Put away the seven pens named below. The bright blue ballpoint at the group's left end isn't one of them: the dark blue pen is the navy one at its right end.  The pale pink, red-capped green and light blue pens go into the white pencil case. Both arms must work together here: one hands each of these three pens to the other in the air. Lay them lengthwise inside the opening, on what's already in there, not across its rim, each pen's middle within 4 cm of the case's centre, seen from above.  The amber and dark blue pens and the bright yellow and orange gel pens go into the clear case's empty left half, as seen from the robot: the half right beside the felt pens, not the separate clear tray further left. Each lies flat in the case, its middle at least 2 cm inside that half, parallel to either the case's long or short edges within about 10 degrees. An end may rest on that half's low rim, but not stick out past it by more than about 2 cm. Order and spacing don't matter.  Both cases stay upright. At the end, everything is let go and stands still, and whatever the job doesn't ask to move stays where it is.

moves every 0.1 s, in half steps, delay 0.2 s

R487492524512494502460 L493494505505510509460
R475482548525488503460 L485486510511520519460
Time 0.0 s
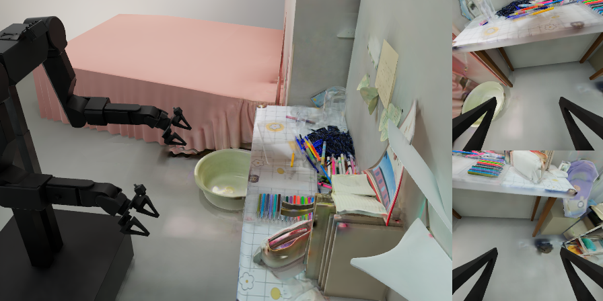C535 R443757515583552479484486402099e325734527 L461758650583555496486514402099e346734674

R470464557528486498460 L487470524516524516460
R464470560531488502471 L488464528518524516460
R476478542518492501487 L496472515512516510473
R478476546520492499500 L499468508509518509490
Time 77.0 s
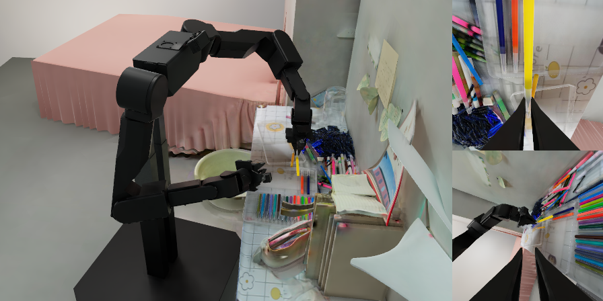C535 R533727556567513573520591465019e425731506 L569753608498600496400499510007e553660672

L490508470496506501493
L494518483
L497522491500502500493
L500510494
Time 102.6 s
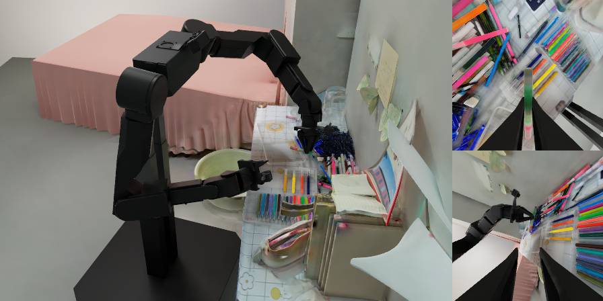C535 R537728558573509568523590464034e426733511 L576740594497591459422473443011e550662677

R518536547508512499500 L473480452483488506490
R510536541507506502500 L468480443481490507490
R515530526501512496500 L474474437477480506490
R511530526502508499500 L472480450482490504490
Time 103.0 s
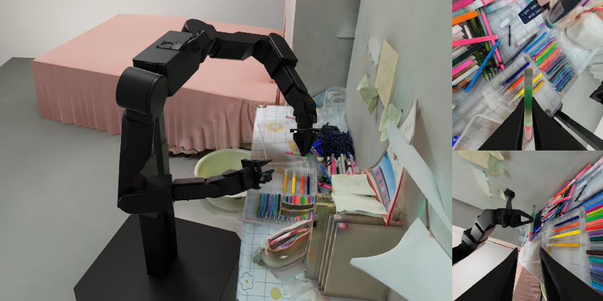C535 R541732565581502559524590464034e427735521 L572738586501586449431464437011e549665677

R500516523 L471480453485492505490
R496510506 L481480458485486505490
R497510503 L476478455484490503490
R497508503 L476482460487494505490
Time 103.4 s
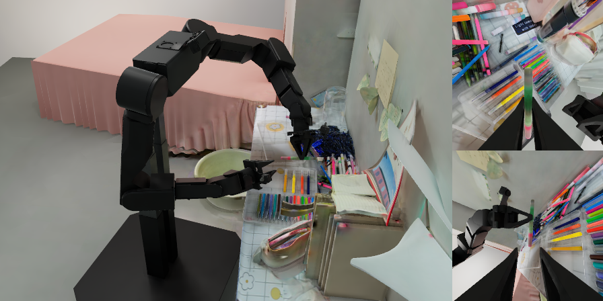C535 R543735568583500555524590464034e428736525 L569736578506580441441455433011e549669676

R497508503 L481484469489494504490
R497508503 L489484474490494501490
R497508503 L486486477490496501490
R497508503 L488486479492496503490
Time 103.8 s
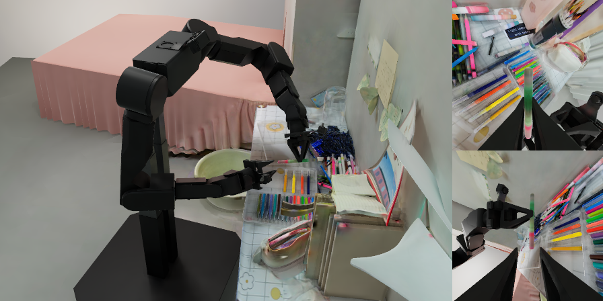C535 R543735568583500555524590464034e428736525 L567734572508576436446449433011e549672674

R497508503 L488486479492496503490
R499506503 L490484476490496501490
L487488481492498503490
L490492489
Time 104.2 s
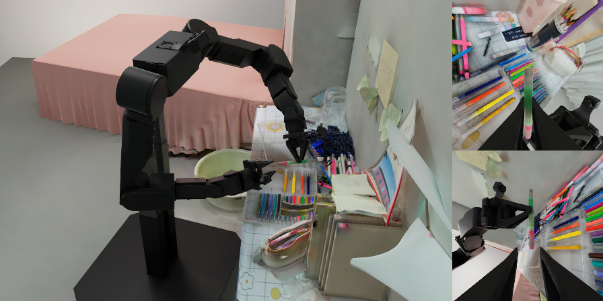C535 R543736568583501555523590464034e428736525 L566733569511573433450446433011e549674673

L495490491
L497490492
L496490493
L496490493
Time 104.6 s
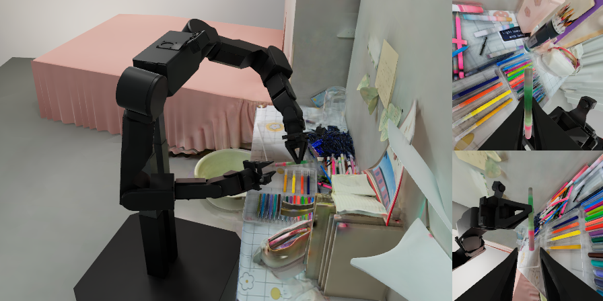C535 R543736569583501555523590464034e428736525 L565733568511573432451445433011e549675672

L496492495
L499494496
L499494496
L499496496
L497496497
L497496497
L499496498
L499496498
hold
L499496498
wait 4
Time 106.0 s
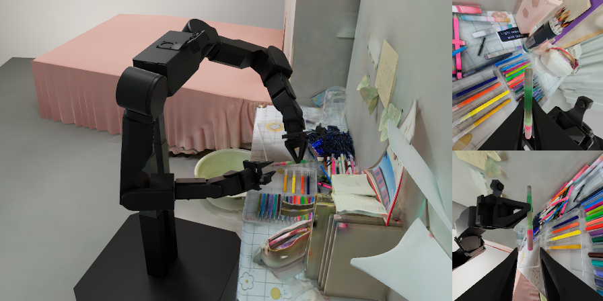C535 R543736569583501555523590464034e428736525 L564732567510572431451444434011e549675672

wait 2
R507502508
R517506518497500499500
R521506524
R527496524
R520492514499500496500
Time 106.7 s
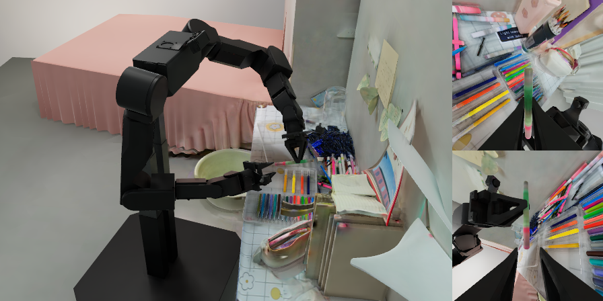C535 R544738570583502555523590462034e428736525 L564732567510572431451444434011e549675672

R516494509
R516494509
R520492510e525502493
R519490512e525502492
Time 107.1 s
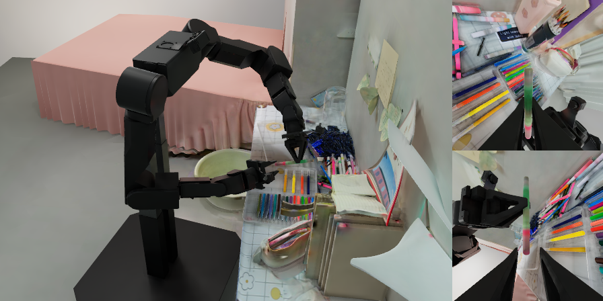C535 R546739573583502556523589461034e432737527 L564732567510572431451444434011e549675672

R517494511
R516498505
R511498502
R510492503
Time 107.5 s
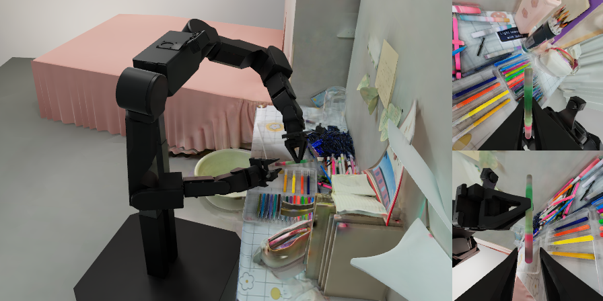C535 R549738575583502556524589461034e435737526 L564732567510572431451444434011e549675672

R508490504
R508490504504500499466
R508490504504500499466
R508490504504500499481
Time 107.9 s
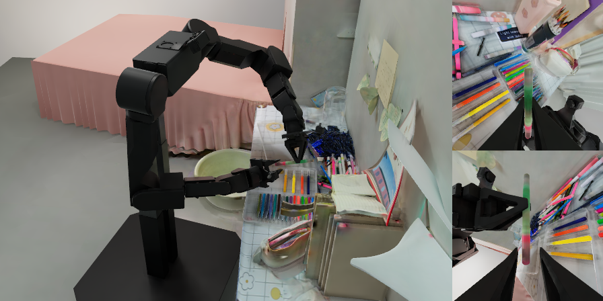C535 R550739575583502556524589461027e436737526 L564732567510572431451444434011e549675672

R506496500502500499489
R506494500502500499489
R506496500503500501489
R506494500
R506494500
R506494500
R506494500
R506494500
R506494498
R506494498
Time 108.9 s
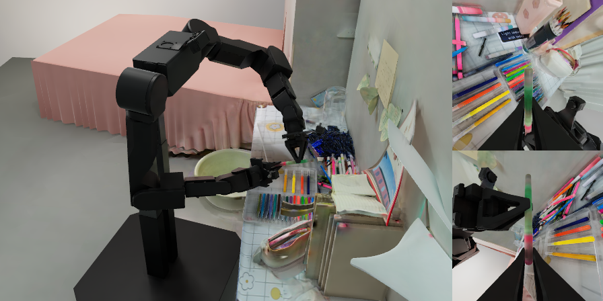C535 R550738575583502556524589461012e436737526 L565732567511572432451444433011e549675672

R506494498
R504494499
R504494501
R504494499
R504494499 L500500500500500500518
R506494498 L500500500500500500518
R504494499 L500502500500500500515
R502494499
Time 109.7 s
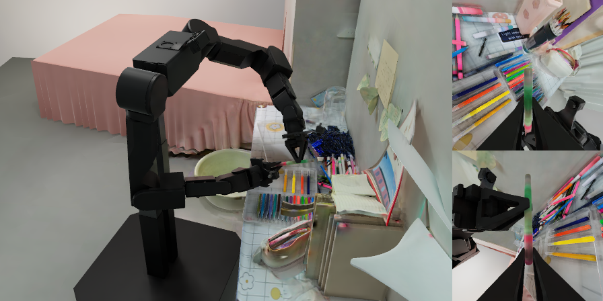C535 R550738575583502556524589462012e436737526 L565732567511572432451444433012e549675672

R500496500
hold
R500496500
L499482522
L495462542
L497456565503498497500
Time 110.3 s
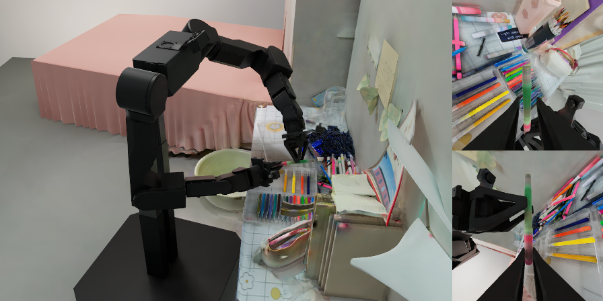C535 R550738575583502556524589462012e436737526 L564731567510572431451443434026e548675673

L507460580506494494500
L504478556504494494500
R499498490491500499490e502498476 L499492553504494494500
R497498480485498499490e503496465 L499500566509494495500
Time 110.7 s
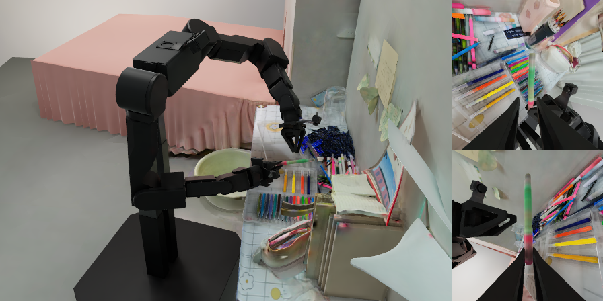C535 R550737575583501556524589462012e436737526 L562726577511573433451445432027e545669682

R493492473478494497490 L501508589513490494500
R494498470482498498490 L503510564509492495500
R493496468480498496490 L490514558510496499500
R494498464474496498490 L492514570511494496500
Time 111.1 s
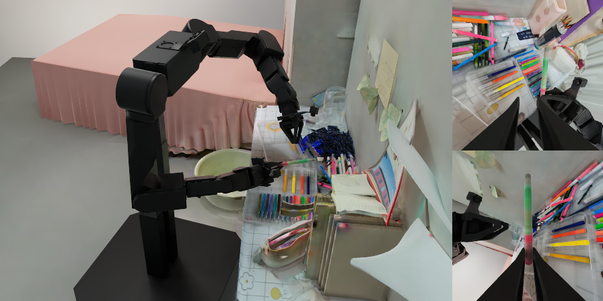C535 R551737573582506556524587457012e437737523 L563725588517575437452450428027e540665690

R493494454470494498490 L493516591513490495500
R494496464478496497490 L496514569512492498500
R493494467480498496490 L493510560509494497500
R492498465474496498490 L494510568511494494500
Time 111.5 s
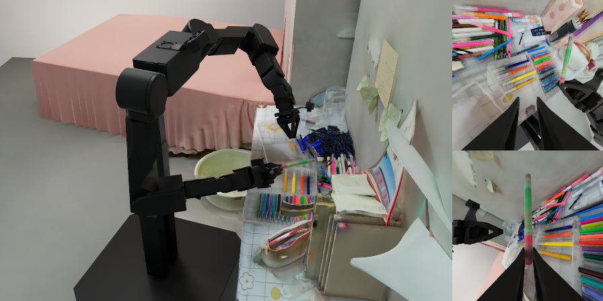C535 R550737568581514557525580446012e437736517 L562727600521579443454456423027e534660696

R493494454470496498490 L491518592513490495500
R496494463478498497490 L496514567509492497500
R494494470480496496490 L492512562510494499500
R491498467474494498490 L492510568511494496500
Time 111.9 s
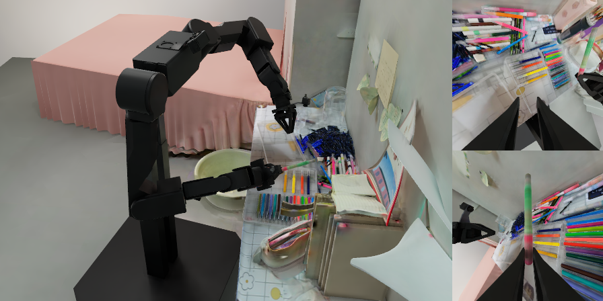C535 R549736563580521556526572436012e437734512 L561728612526581448456462419027e528656702

R493496454470496498490 L491514592515490495500
R494496464478498497490 L494512570511492496500
R494494470480496498490 L492510562510494499500
R492498465475494500490 L492510568511494496500
